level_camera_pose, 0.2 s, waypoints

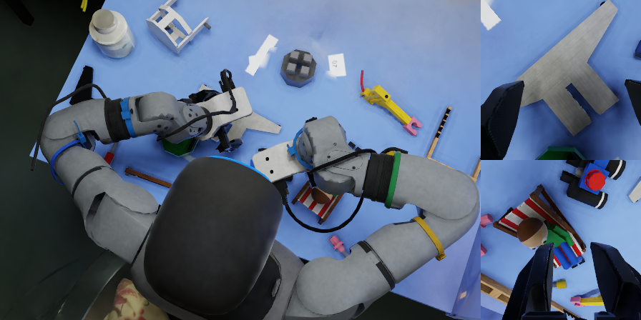R 111 871 187, 1 100 1, -31 -1 95, 29. L -18 956 287, 47 84 27, 36 9 -93, 79. Camera 1008, 0 98 22, 100 0 0
R528718297501600501469499595029 L496739322547584527536509407079

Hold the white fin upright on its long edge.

R528718297501600501469499595030 L496739325548586519516513402080
